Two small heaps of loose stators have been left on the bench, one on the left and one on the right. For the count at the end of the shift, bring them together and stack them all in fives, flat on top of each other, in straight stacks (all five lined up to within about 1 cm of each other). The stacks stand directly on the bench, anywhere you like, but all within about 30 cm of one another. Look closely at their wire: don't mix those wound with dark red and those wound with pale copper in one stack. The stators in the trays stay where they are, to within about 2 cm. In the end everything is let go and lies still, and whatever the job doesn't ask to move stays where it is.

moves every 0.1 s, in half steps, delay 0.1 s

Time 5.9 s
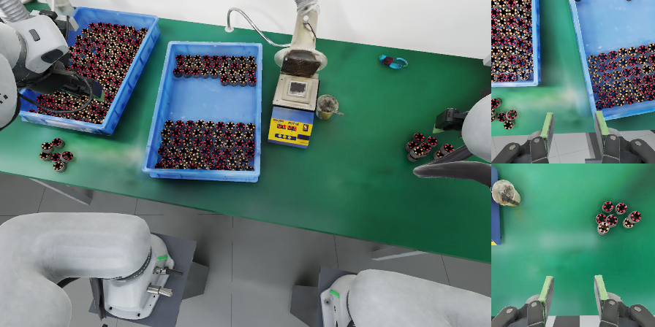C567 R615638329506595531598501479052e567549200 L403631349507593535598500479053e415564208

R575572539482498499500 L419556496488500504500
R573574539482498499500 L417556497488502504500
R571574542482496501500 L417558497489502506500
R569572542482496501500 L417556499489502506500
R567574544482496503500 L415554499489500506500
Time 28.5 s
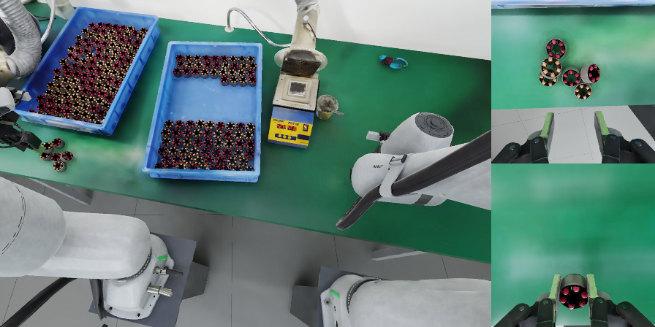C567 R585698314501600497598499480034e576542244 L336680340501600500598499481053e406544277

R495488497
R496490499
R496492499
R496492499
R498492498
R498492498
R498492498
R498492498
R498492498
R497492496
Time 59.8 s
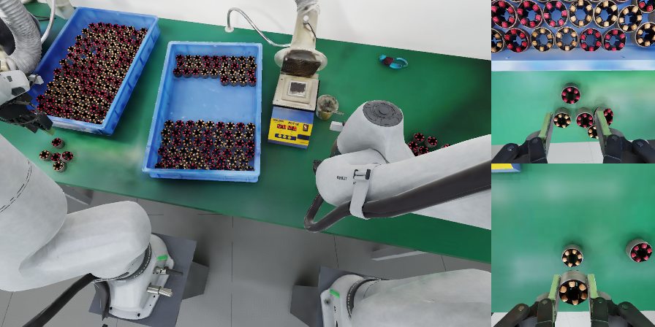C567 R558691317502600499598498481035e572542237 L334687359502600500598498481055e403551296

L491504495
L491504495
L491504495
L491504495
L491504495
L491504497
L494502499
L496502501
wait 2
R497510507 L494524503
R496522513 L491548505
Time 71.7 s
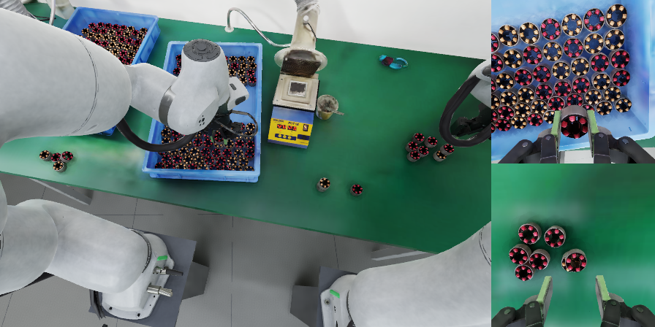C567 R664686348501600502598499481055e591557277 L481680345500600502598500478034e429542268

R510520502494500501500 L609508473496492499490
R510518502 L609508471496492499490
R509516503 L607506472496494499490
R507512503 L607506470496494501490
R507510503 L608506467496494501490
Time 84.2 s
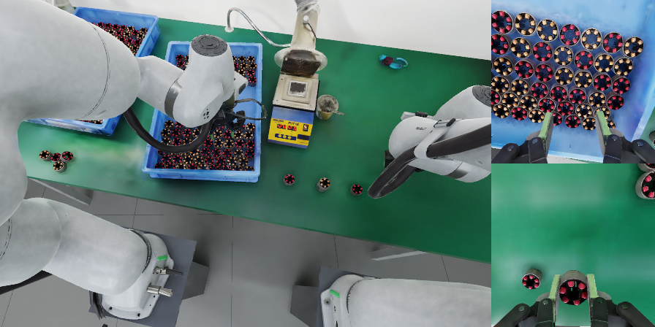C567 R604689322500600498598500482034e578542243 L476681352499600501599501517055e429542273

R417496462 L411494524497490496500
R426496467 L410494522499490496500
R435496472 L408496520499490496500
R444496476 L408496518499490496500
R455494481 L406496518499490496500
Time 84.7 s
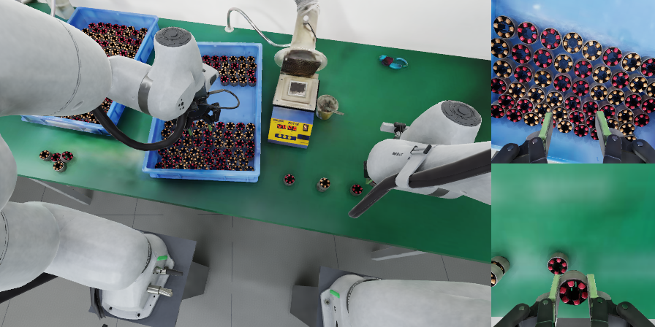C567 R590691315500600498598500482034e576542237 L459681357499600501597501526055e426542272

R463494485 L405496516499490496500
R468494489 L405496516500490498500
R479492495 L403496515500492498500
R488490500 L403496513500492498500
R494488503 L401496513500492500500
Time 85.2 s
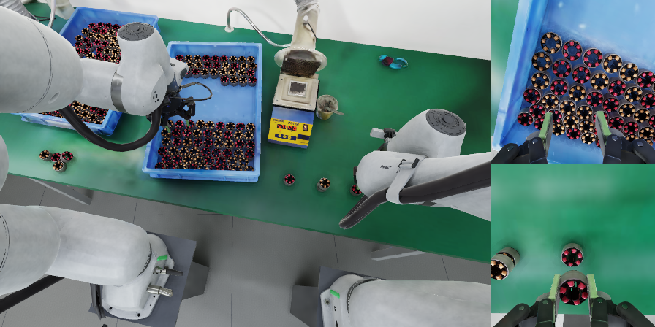C567 R585692313500600498598500482034e575542235 L441681360500600500593499536055e423542271

R497486505 L399496511500492500500
R497488505 L398496509500492500500
R496488503 L400496507500492500500
R498490500 L398496506500492500500
R498492500 L398496506500492500500
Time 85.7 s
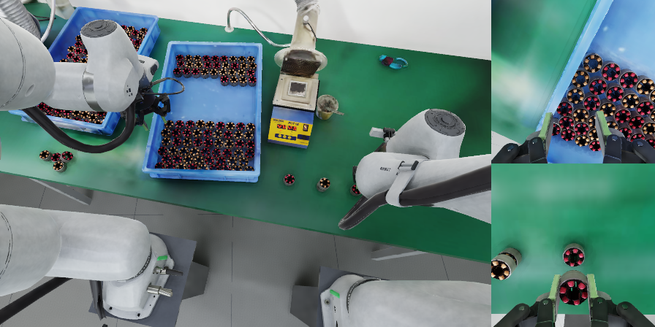C567 R585692313500600499598500481034e575542234 L423681362500600501590499545055e420542271

R498492500 L397496504500492500500
R500492500 L397494504500492500500
R500494500 L397494504500492500500
R500494500 L398494506500492500500
R500494500 L395496504500492500500
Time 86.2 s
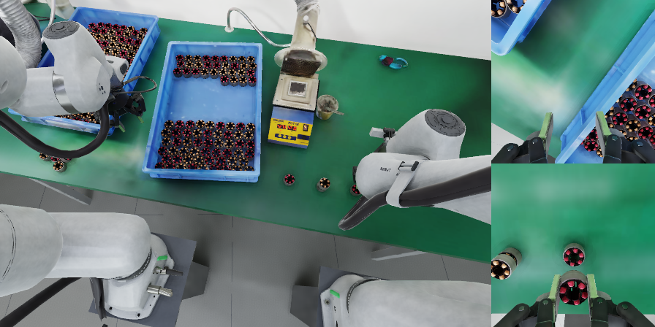C567 R585692313500600499598500481034e575542234 L405681361501600501585499553055e418542271

R500492502 L395498504498492500500
R500492502 L395500502498492500500
R498492502 L393502500496492501500
R498494500 L392504498496492501500
R498494500 L391506499496494501500
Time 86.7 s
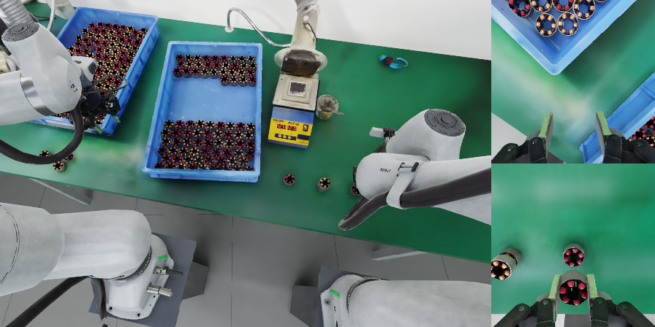C567 R585691313501600500598499481034e575542233 L387679360501600503579498561055e415542271

R500496500 L390506495494494501500
R500496500 L390506493494492501500
R500496500 L392506492494492501500
R500496500 L393506488494492499500
R500496500 L393506486494492499500
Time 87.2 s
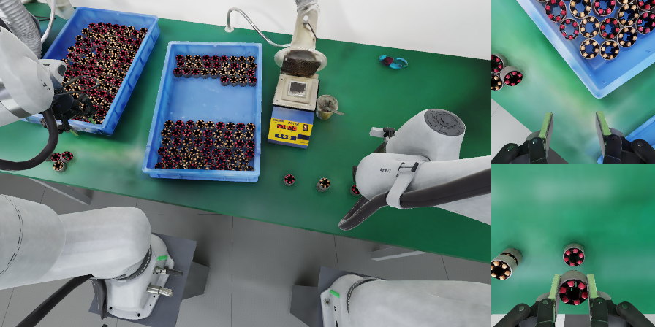C567 R585691313501600500598499481034e575542233 L369680358499600503574498567055e412543274

R500496500 L394506484493492497500
R500496498 L396510483495490497500
R500496498 L398512481495490495500
L402516483495490495500
L404528482495490495500
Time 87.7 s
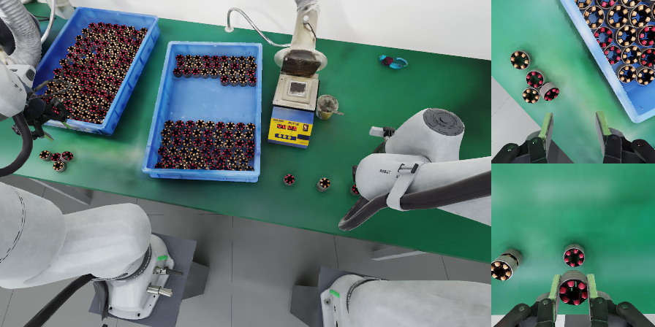C567 R585691314501600500598499481034e575542233 L350680354498600503567499574055e409544279

R499500496 L408540484495490495500
R501500496 L415548485495492495500
L434544492495496495500
L441542497497496496500
L447536500
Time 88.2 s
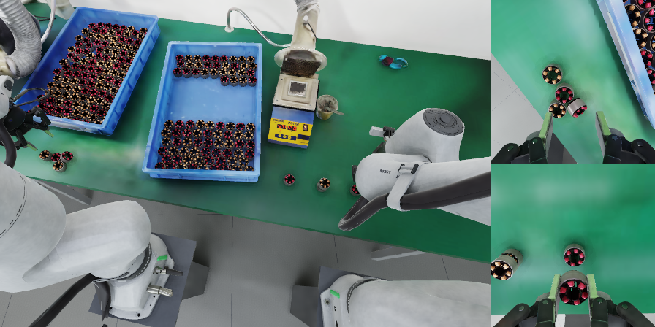C567 R584691313501600500598499481034e575542233 L337686349499600501561500579055e405546286

L451534499500498498500
L455530499
L462526500499498496500
L466524501
L468522503
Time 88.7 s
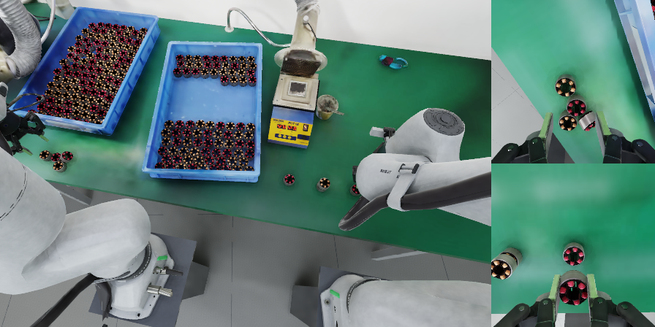C567 R585691313501600499598499481034e575542233 L331689347499600500559500581055e402549291

L470520503501502496500
L472520502502500498500
L474520504
L481518505
L485514506
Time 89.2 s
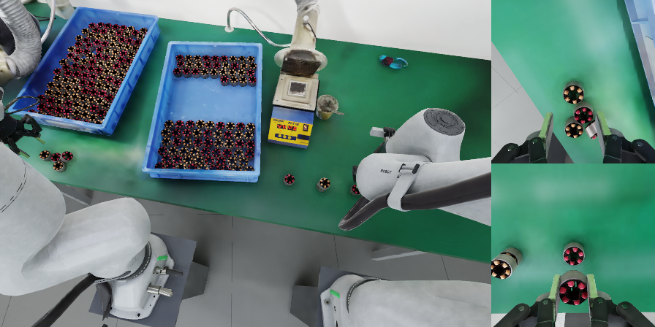C567 R585691313501600499598499481034e575542232 L328691346498600500557501582055e400550294

L489512508
L489510508501504496500
L489510508501504496500
L491510507501504496500
L491510507501504496500
L491510507501504496500
L491510507501504496500
L491510507501504496500
L491510507501504496500
L493510507
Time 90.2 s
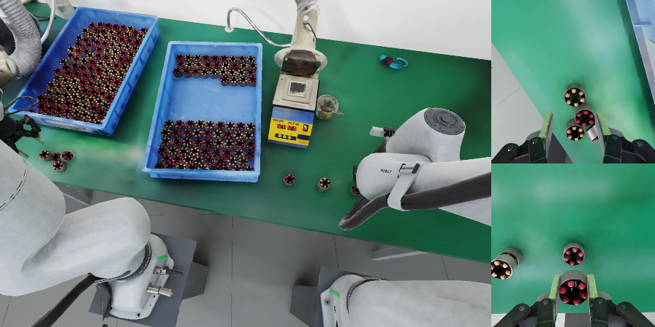C567 R585691313501600499598499481034e575542232 L327692347499600501557500582055e400551295

L497508505
L501504504
L504500501
L506498501
L506496499
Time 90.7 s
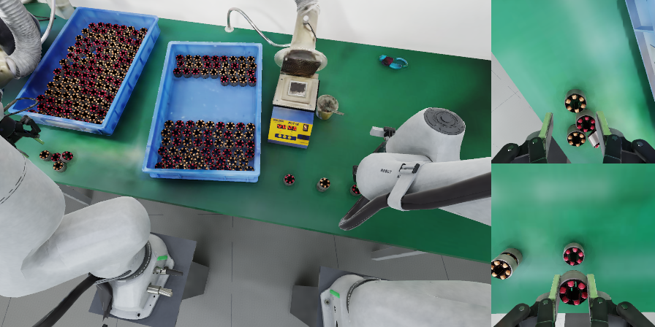C567 R585691313501600499598499481034e575542232 L326693348499600501558500581055e399552296

L506496499
L506496499
L506496499
L506496499
L506496497
L504496497
L504496497
L504496499
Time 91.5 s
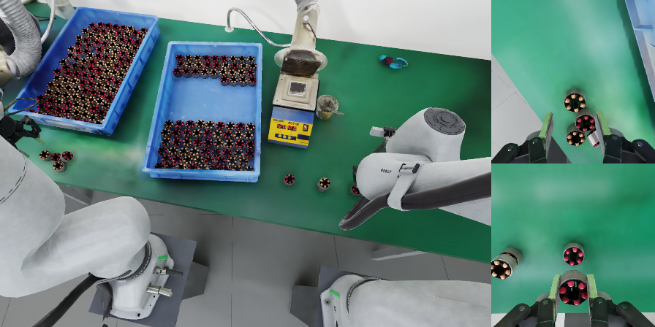C567 R585691313501600499598499481034e575542234 L326693348500600501558499581055e398552297

L504496499
R501522508 L502520502
R502540514 L501540504
R501548518 L498550502
R501554518 L494556503
R500552514 L488554504
R500546512 L486548504
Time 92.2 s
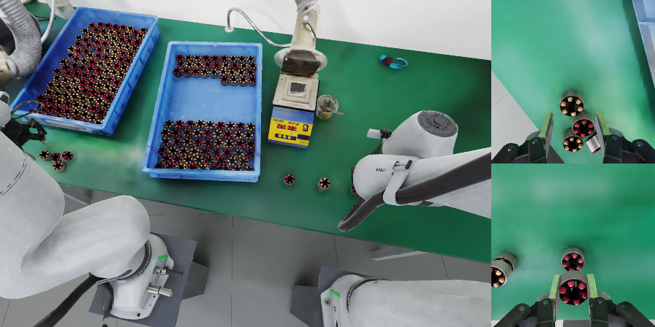C567 R585696314502600498598498482034e575542240 L328700348503600501558498581055e396554300

R500538510 L486540502
R498530510 L486530502
R498524510 L486524502
R497522509 L486522504
R497522509 L488522504
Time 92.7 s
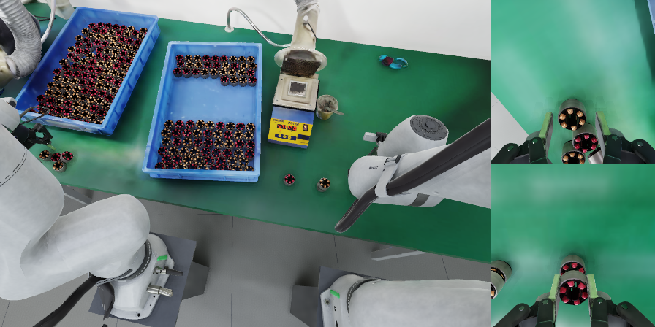C567 R585701314502600498598498482034e575543248 L328705348503600500558498581055e394557304

R499518504 L490518502
R498516502 L492514499
R498512502 L493508497
R496510501 L493504497
R496508501 L493502497
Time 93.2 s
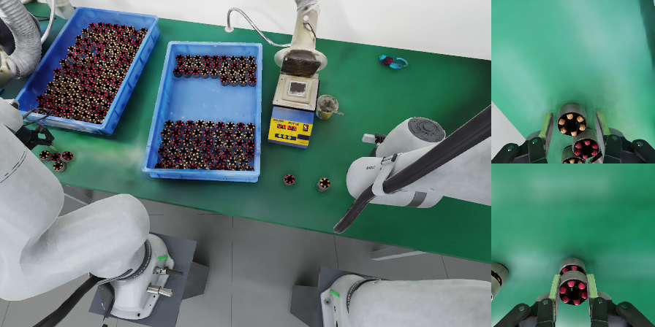C567 R585702314502600497598498482034e575543250 L328707348503600500558498581055e394558305

R496508501 L493502497
R496506503 L493502497
R496506503 L493502497
R496506501 L493502497
R496506501 L497504496
R496506501 L499504496
R496506503 L501504496
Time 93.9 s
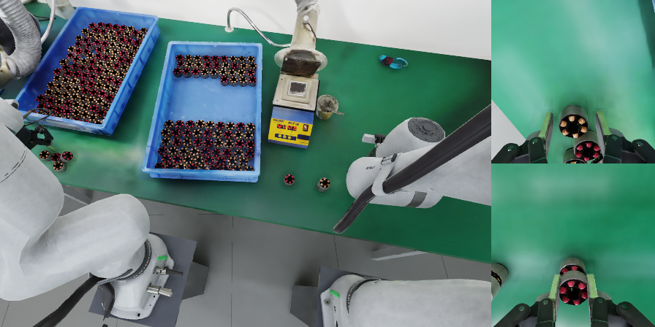C567 R585702314502600497598498482034e575543251 L327707348501600501558499581055e394558305

R496506501
R496508499
R498506498
R498506498
R498506498
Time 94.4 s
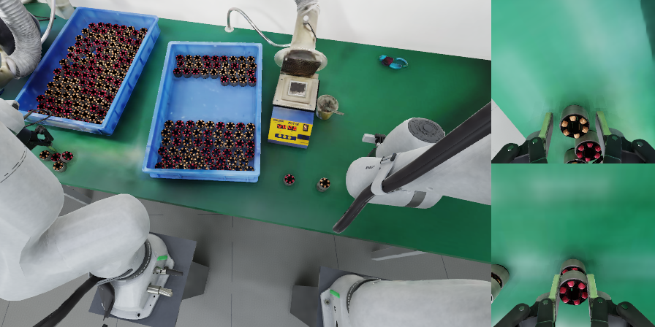C567 R585703315502600498598498482034e575543251 L327707347500600501558499581055e394558305

R498506498
R496506499
R496504499
R496504499
R498504498
R498504498
R498504498
R498504498
R498504498
R498504498
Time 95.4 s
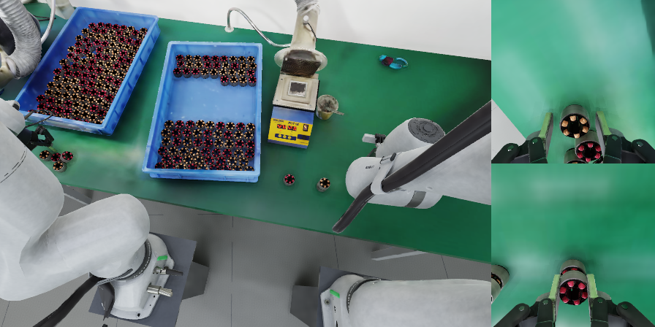C567 R585703315501600499598498481034e575543251 L327707347500600501558499581055e394558305

R497504496
R498502498
R498502498
R498502498
R498502498500500500528 L500498502500500500460
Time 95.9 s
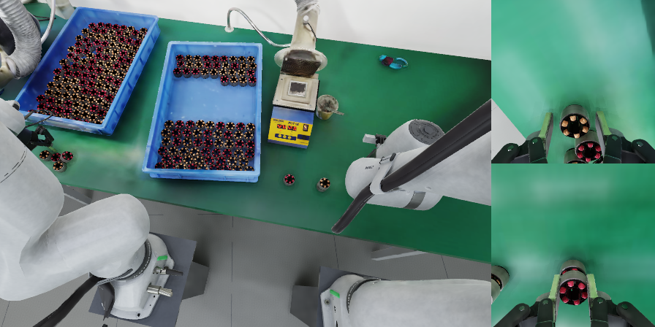C567 R585703315501600499598499481034e575544252 L327707347500600501558499581055e394558305

R498502498500500500528 L500498502500500500460
R498502498500500500528 L500498502500500500460
R498502498500500500520 L500498502500500500460
R498502498500500500511 L500498502500500500466
L500498500500500500466
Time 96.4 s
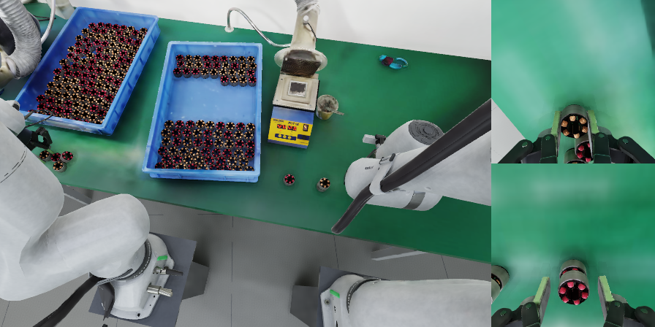C567 R585703314501600499598499481062e575543251 L327707347500600501558499581034e394558304

L500498500500500500466
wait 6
R498474502 L500474500
R498448502 L500448500
R513420508 L507414503
R528394514 L516386500
R554408524500506500493 L545388503497504496490
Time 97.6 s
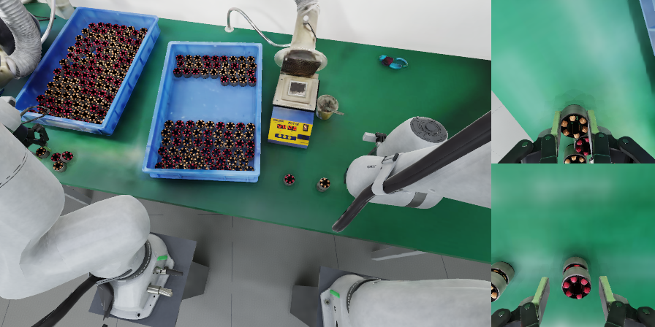C567 R584698316500600499598500482062e575543247 L326700349499600502560499580034e397555301

R577430529500512498493 L569402504497506496490
R587458529500514498495 L585422503497508496490
R596480530495514497500 L593438502495508497490
R598490532493512497500 L595446502495508497490
R596496534493512497500 L593448500496508499490
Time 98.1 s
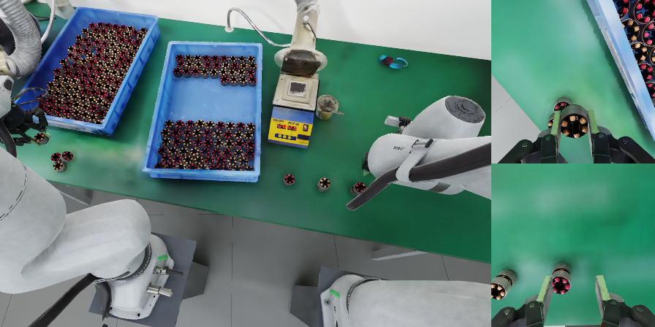C567 R596689322500600502596501473055e577542240 L338686354500600502565498576034e404548290

R597502538491514497500 L595456502496508499490
R595504538492514499500 L600462503498508498490
R593506538492514499500 L598468503498508498490
R595508538492514499500 L599472501496510501490
R595510538492516499500 L599476499496510501490
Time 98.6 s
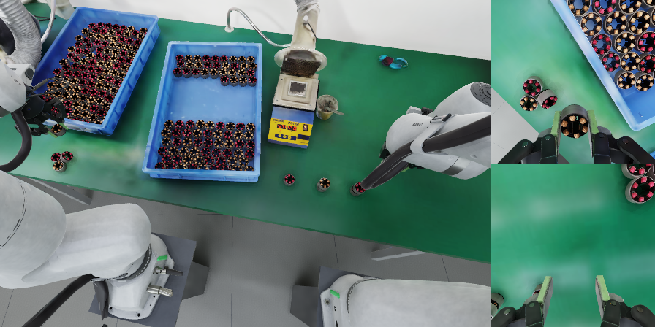C567 R609689329500600502594500466055e579543248 L353682358501600503570498571034e409545282

R593512538494516499500 L597478499496508501490
R595514538494516501500 L597480499496508501490
R595518538492514501500 L597480497496508501490
R593518536492514501500 L594480496496510501490
R586520533492512501500 L594480496496510503490
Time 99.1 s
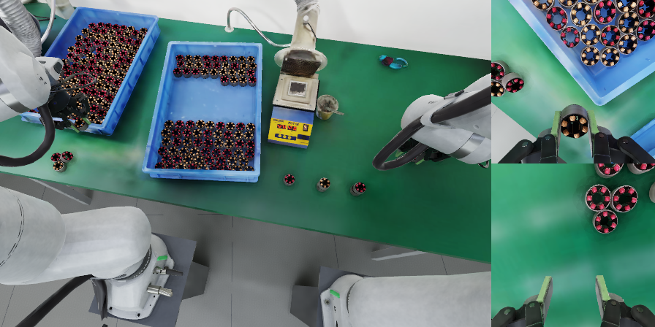C567 R624691337501600502590500456055e581546260 L373680361501600502576497565034e413543276

R578520531494512501500 L594480494496510503490
R569518526494510501500 L592480494496508503490
R558516521494508501500 L592480492496508503490
R551512516494506501500 L592480492496508503490
R545510513494506501500 L590480490496508503490
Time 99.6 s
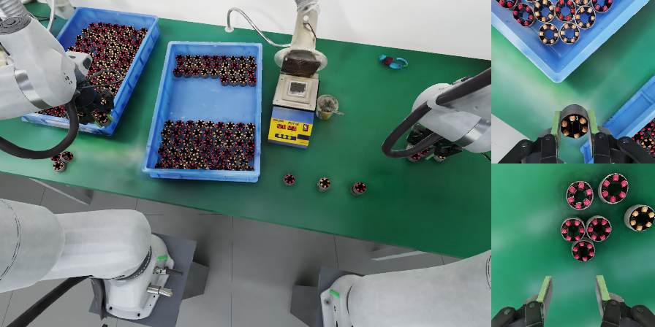C567 R634694343502600501587499450055e583550269 L392678363502600502581497558034e416542272

R533506507494504503500 L589480488496508503490
R525504502494502503500 L591480488496508503490
R518502497494502503500 L589482488496508503490
R514500496 L591482486496508503490
R513498494 L593482486496508503490
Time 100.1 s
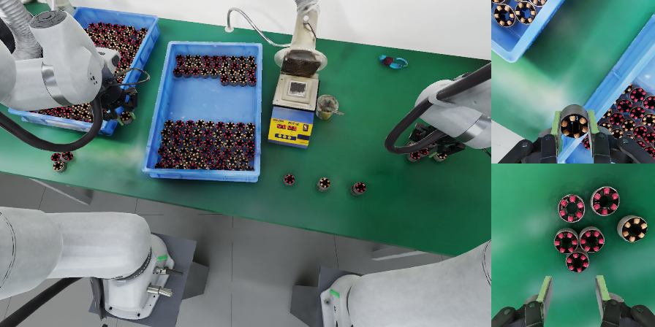C567 R637695344502600501586499449055e584552272 L409676364502600502586498551034e418542269

R513498494 L591482486496508503490
R513498494 L593482484498508502490
R513498494 L593482484498506500490
R513498494 L590482482498506500490
R512498496 L592482480496506501490
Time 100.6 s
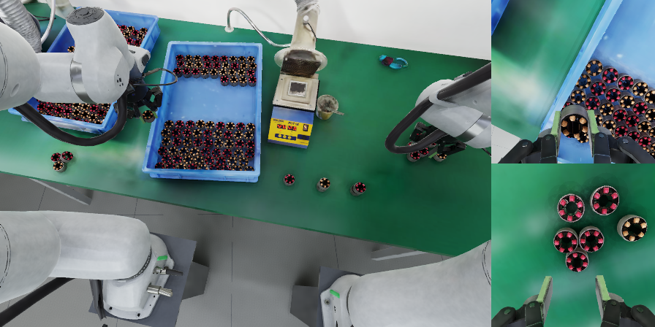C567 R637694344501600500586499448055e584552272 L427674364501600502590498543034e421542266

R510500498 L592482480496506501490
R504502499 L590482480496506501490
L592480480498506502490
L592480480498506502490
L590478482496506503490
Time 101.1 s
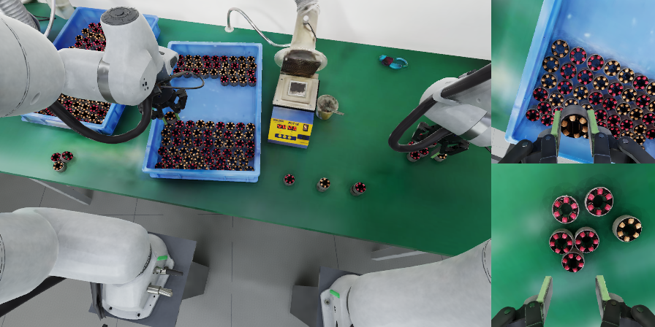C567 R639694344500600499585499448055e585552272 L445673361501600502593498536034e422542265

L590478482496506501490
L590478482496506501490
L590480482496506501490
L592482480496508503490
L592482478496508503490
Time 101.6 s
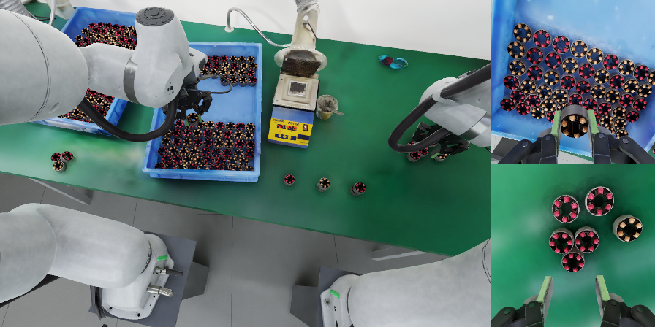C567 R638694344500600499585499448055e585552272 L462671358502600502596498528034e424542264

L590484480496506503490
L592486478496506503490
L594488478494506503490
L592492478494506503490
L594492478494506503490
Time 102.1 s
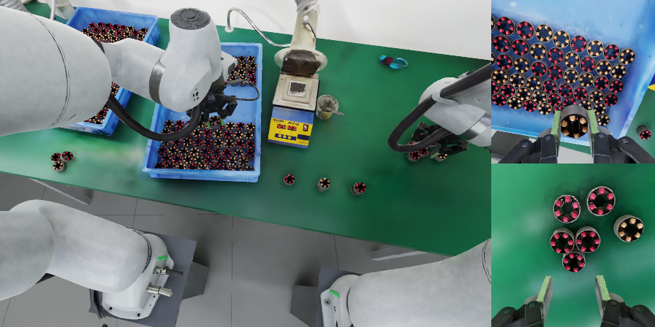C567 R638694344500600499585499448055e585552272 L479668353502600503598498520034e426542264

L595492475494506503490
L593492476494506503490
L593492474494506503490
L593492472494506503490
L591492472494506503490
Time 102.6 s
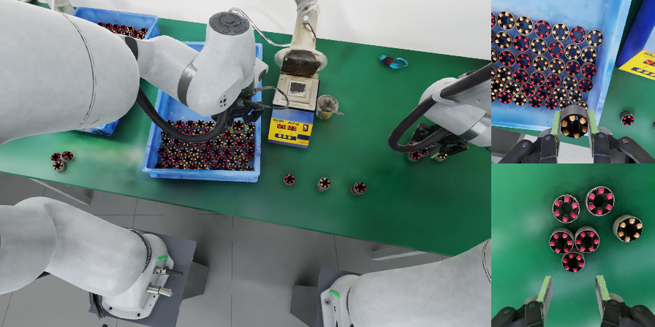C567 R638694344501600499586499448055e585552272 L496667347502600503599498512034e430542267

L592498470494506503490
L592504470494506503490
L589510470494506503490
L587520471497508505490
L587526471497508505490
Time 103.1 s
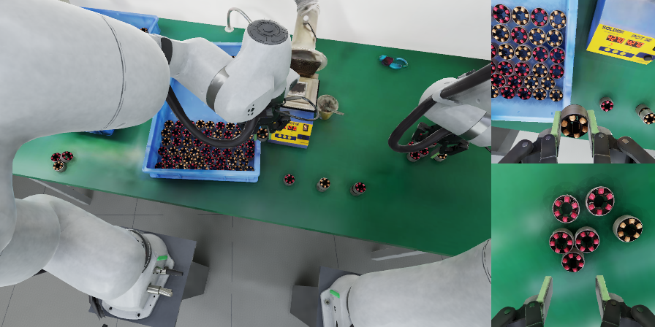C567 R638694344501600499586499449055e585552272 L512667340503600501600497504034e434543271

L585528475499508506490
L587532477499508504490
L589532476501508504490
L590534478501508504490
L591534476502508502490
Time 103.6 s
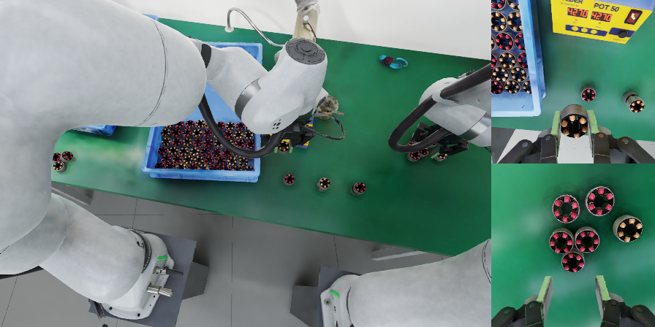C567 R638694344501600499586499448055e585552272 L526672332501600499600499496034e440545278

L593534474502508502490
L591534474502508502490
L591534472502508502490
L591534472502508502490
L587534475502508500490
